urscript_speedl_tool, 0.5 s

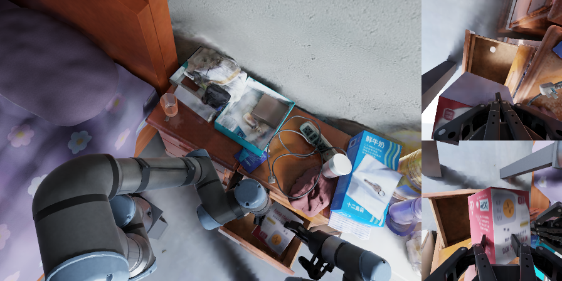R 278 996 63, -40 84 37, -67 -54 51, 52. L 193 1014 134, 30 95 -1, 29 -8 95, 0. Camera 1072, 0 93 37, 100 0 0

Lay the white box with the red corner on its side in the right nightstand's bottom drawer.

speedl(in_tool([-0.007, -0.024, 0.053, -0.01, 0.06, 0.00]), a=5) # right
rq_move(161) # right
speedl(in_tool([0.023, 0.001, 0.055, -0.03, 0.00, 0.03]), a=5) # left
rq_move(255) # left
